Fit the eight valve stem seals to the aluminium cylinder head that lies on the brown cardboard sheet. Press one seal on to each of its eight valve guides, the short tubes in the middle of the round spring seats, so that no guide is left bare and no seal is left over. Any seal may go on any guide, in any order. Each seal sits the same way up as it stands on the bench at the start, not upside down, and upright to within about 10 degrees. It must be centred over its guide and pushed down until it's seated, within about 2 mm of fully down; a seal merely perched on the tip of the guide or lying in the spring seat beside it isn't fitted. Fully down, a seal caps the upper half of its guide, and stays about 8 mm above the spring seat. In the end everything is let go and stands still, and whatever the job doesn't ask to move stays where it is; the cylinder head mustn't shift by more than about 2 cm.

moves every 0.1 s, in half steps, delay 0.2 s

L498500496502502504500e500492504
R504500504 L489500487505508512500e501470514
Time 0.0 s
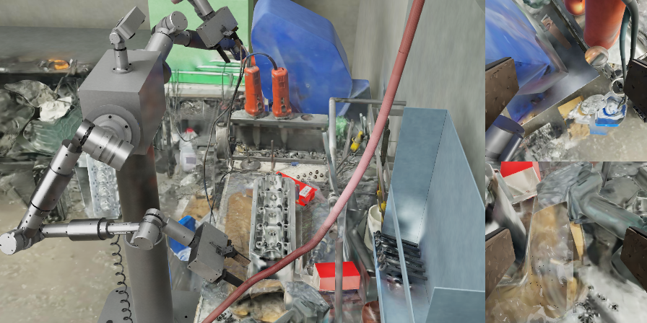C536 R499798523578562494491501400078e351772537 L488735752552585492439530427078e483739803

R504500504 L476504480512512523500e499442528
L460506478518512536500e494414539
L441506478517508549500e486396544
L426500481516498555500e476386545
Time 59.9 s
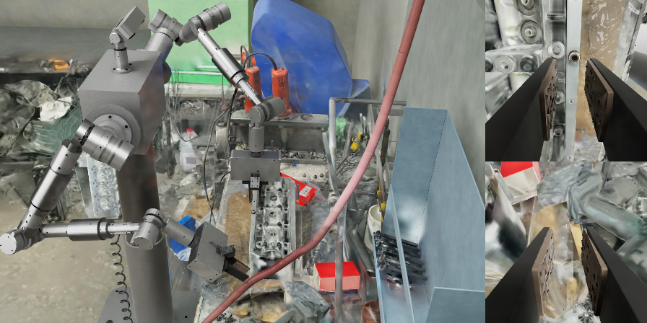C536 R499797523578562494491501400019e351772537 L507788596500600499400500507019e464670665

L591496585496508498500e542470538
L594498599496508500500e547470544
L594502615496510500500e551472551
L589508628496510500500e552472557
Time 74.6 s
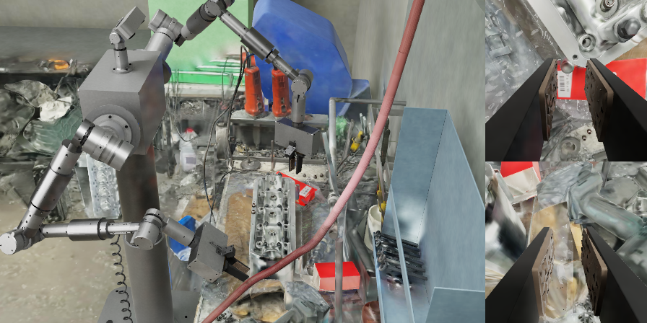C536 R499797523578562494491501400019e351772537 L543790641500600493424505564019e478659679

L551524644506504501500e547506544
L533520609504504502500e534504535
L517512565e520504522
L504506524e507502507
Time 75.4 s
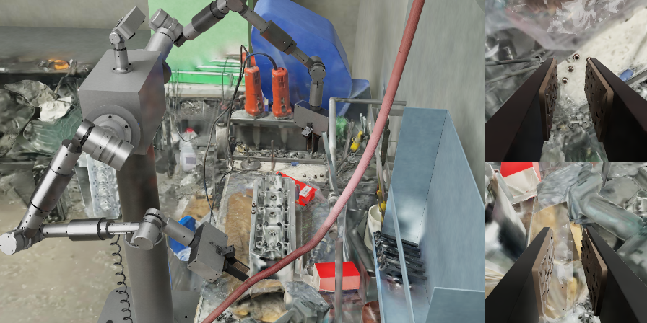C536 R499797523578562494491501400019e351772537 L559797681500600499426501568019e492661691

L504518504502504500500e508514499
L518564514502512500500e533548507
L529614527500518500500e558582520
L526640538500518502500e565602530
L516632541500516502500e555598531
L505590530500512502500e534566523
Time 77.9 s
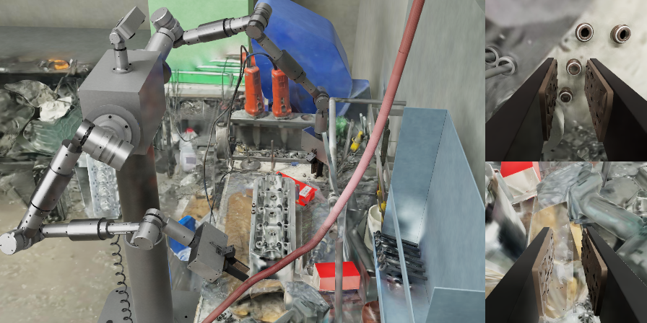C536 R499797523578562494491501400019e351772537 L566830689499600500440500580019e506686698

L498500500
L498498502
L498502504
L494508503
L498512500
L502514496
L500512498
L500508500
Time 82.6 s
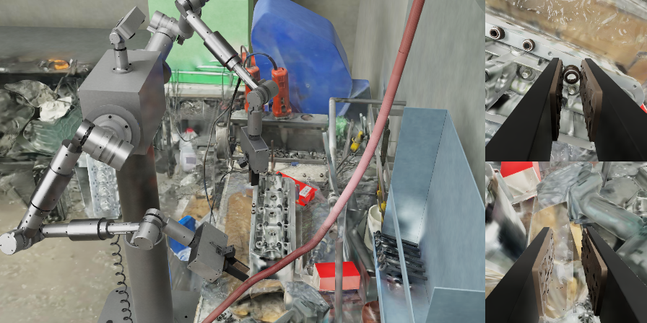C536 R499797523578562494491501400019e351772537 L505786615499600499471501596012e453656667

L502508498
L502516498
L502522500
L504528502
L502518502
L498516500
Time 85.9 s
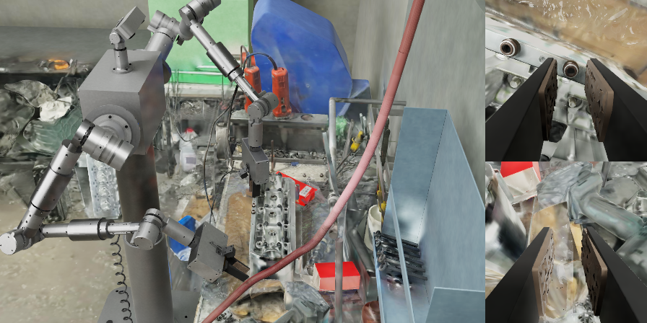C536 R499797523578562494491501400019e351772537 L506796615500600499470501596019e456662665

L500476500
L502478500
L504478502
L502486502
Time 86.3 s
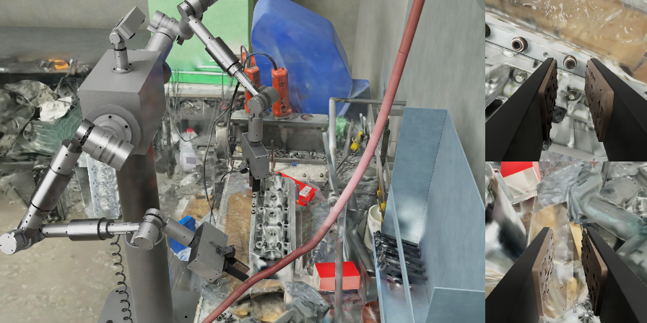C536 R499797523578562494491501400019e351772537 L506792615500600499471501596019e455659666

L500496500
hold
hold
L510498503e506502501
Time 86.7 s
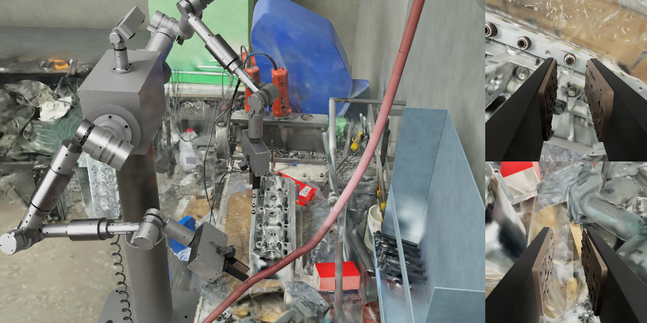C536 R499797523578562494491501400019e351772537 L506789615499600499471501596019e455657667

L542498516498502498500e521500508
L578496534495506494500e538496516
L610498557495508492500e555494527
L631502583495508490500e568496535
L644508610497508490500e575498543
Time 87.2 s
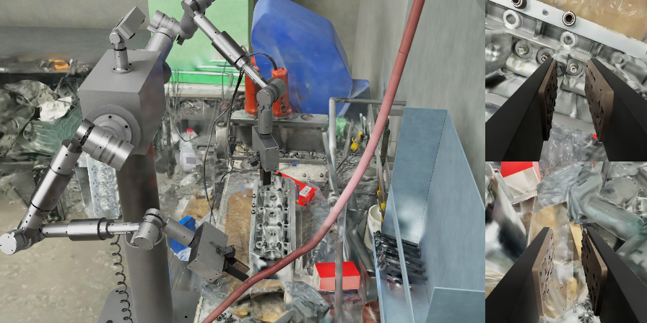C536 R499797523578562494491501400019e351772537 L514787618502600497474503596019e458657669

L644514632499508490500e579502548
L636524653503506490500e580506552
L621528663505504489500e574508555
L597530659507504491500e566510554
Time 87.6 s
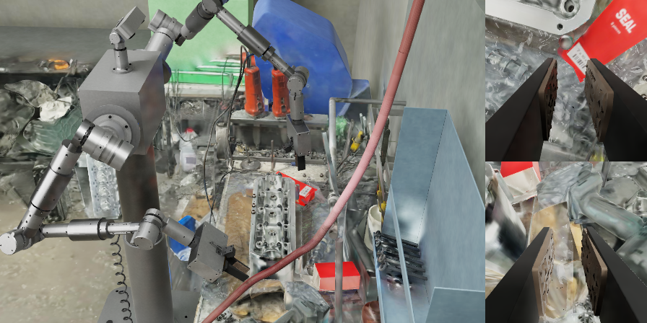C536 R499797523578562494491501400019e351772537 L549789645511599495483507598019e475656679

L573528645508504495500e555512547
L548522616508502497500e540512536
L525514570e522506522
L508506523e509502509
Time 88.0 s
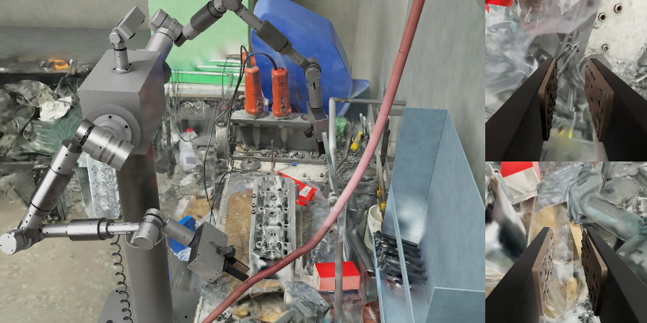C536 R499797523578562494491501400019e351772537 L568795678517599500488502599019e488658689

L502502504
hold
hold
hold
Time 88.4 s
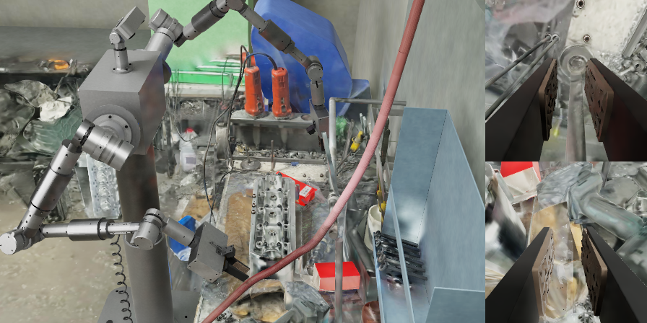C536 R499797523578562494491501400019e351772537 L570796684517599501487501599019e491659691

L503518506504502502500e507518493
L510560519511508509500e524564481
L509610531518516516500e540614474
L495640533520520520500e540642474
L481634526518518520500e528636481
L478592516512512515500e515592490
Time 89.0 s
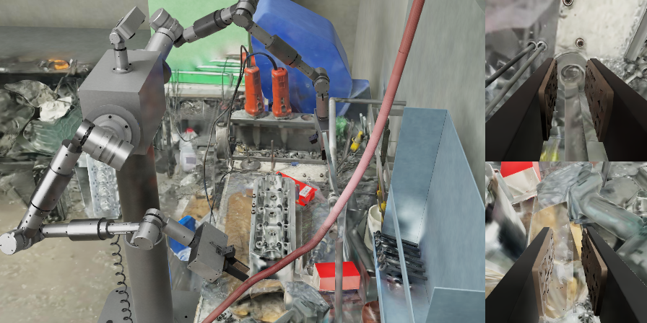C536 R499797523578562494491501400019e351772537 L572812687509599509496491600019e496674688

L487540507505506506500e506538497
L496510502
hold
hold
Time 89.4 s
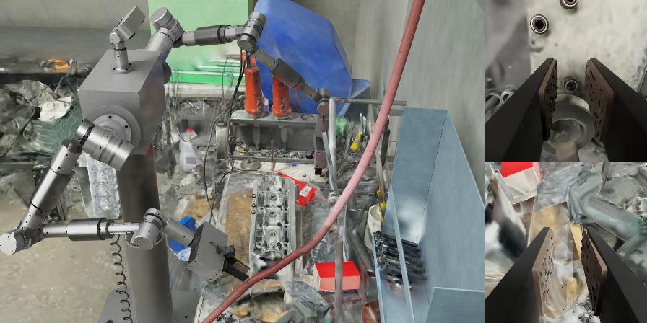C536 R499797523578562494491501400019e351772537 L568828691501599516504484599019e500692686

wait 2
L502502502
L502504502
L502504502
L502504502
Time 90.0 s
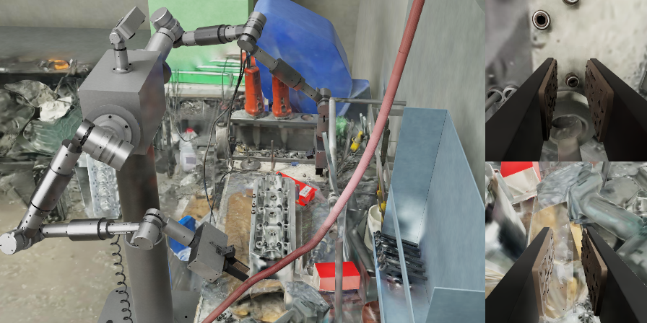C536 R499797523578562494491501400019e351772537 L569828691502599516504484599019e500692686

L502504502
L502504502
L502504502
L502504502
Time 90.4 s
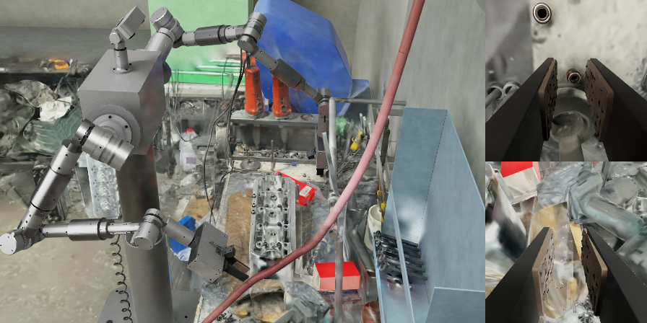C536 R499797523578562494491501400019e351772537 L570828691502599516505484599019e500692686

L500504502
hold
hold
hold
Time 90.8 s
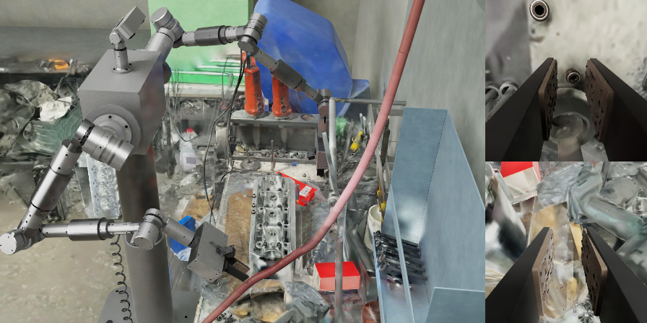C536 R499797523578562494491501400019e351772537 L570829691502599516505484599019e500693686

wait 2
L496506500
L492510501
L496510502
L502510502
L502512502
L500510502
L500506502
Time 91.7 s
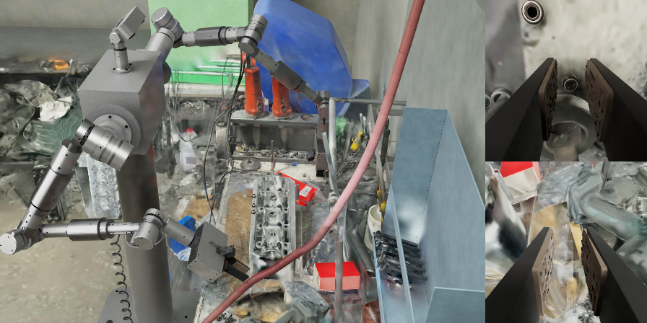C536 R499797523578562494491501400019e351772537 L570831692502599516505484599019e501694686

hold
L500502500500500500488
L500500500500500500488
hold
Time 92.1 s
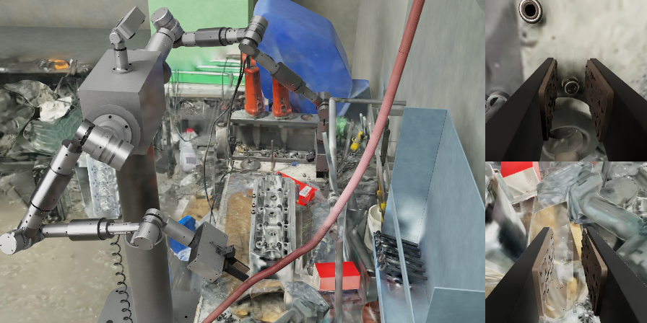C536 R499797523578562494491501400019e351772537 L570833692502599516505484599015e501695687

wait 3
L500494500
L500486500
L498482498
L496482496
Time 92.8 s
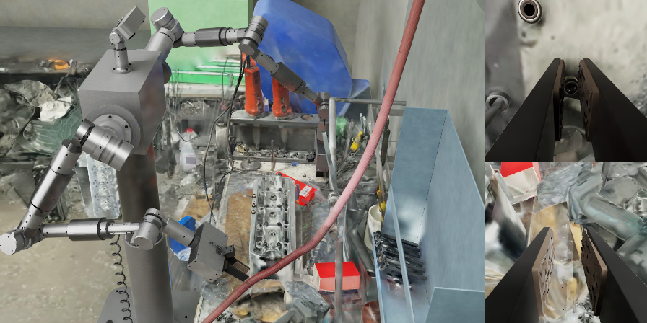C536 R499797523578562494491501400019e351772537 L570833692502599516505484599010e501696687

L500478498
L502474502
L502484502
L500496500
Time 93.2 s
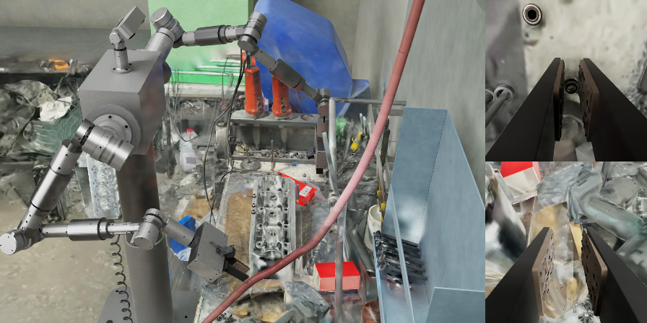C536 R499797523578562494491501400019e351772537 L570828692502599516505484599010e500692686

hold
hold
hold
hold
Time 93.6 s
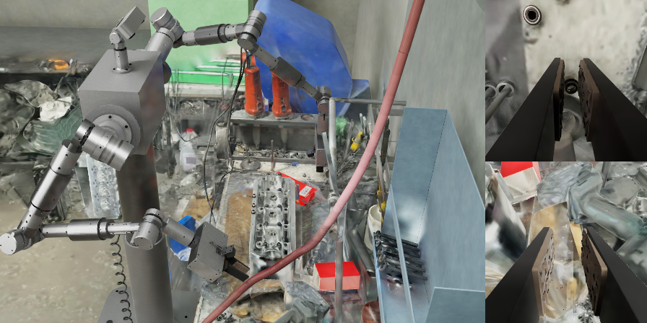C536 R499797523578562494491501400019e351772537 L570827692502599516505484599010e499689686

L491486495500502502500e493488495
L470448479498510504500e476450484
L444408461499520506500e451406475
L421384452497526506500e431382471
L409382455497528506500e417382474
L414402466499522506500e422402484
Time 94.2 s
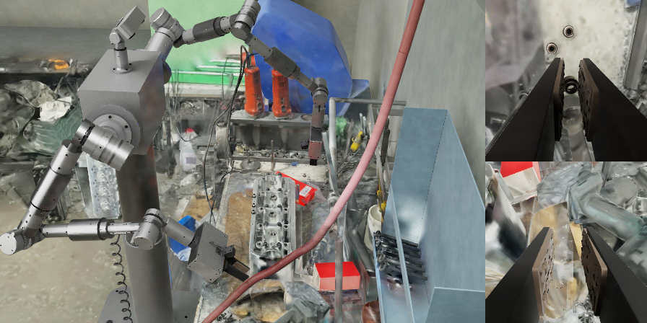C536 R499797523578562494491501400019e351772537 L560814688500599515516485598010e493678682

L446438479498514504500e447440491
L481474492498506500500e478476496
L496494498
hold
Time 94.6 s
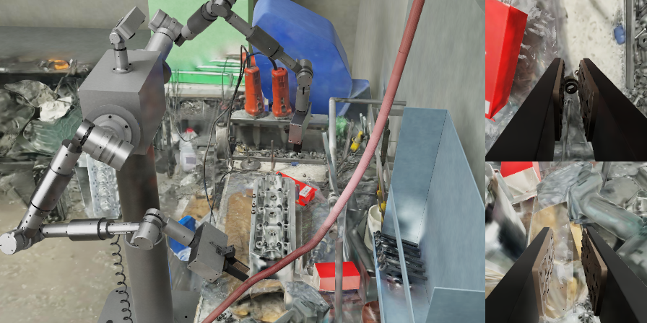C536 R499797523578562494491501400019e351772537 L546797681498599514530488595010e480660679

hold
hold
L490492465500504498500e485498489
L460468379498514496500e440486466
L407446300495524492500e388480445
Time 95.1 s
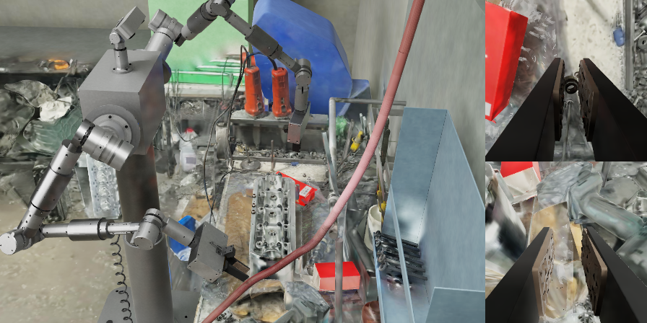C536 R499797523578562494491501400019e351772537 L544797680498599514531488594009e477659678

L362442273497530490500e353482438
L335458300501530492500e348494445
L347478359505526491500e369504461
L398492426505516493500e415508478
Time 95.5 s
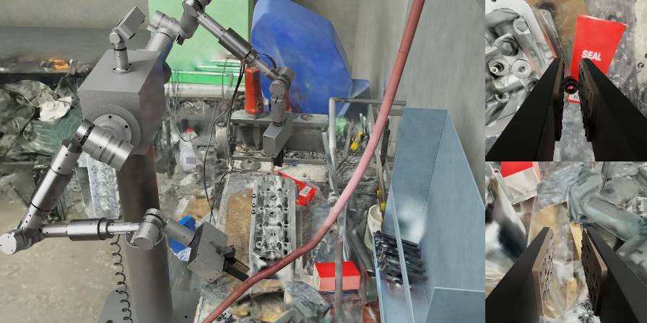C536 R499797523578562494491501400019e351772537 L522787640505599511545488588009e456656668

L463496474502506498500e465504491
L495498494
hold
hold
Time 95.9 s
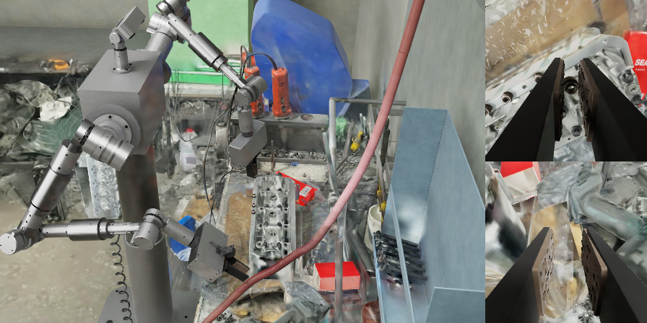C536 R499797523578562494491501400019e351772537 L504784624509599512554485583009e439657664

hold
L496510500
L494520501
L502524500
L508524499
L502526498
